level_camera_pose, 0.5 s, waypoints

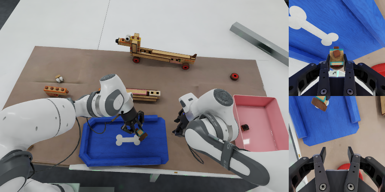R 167 828 322, -29 95 7, 25 0 97, 55. L -11 900 324, 37 85 -37, 71 0 71, 32. Camera 975, 2 86 51, 100 -2 0
R542707331471595507525500597055 L497725331537585463571500571032

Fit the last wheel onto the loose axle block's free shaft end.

R542707330471595507525500597056 L497726331560577478534500594000
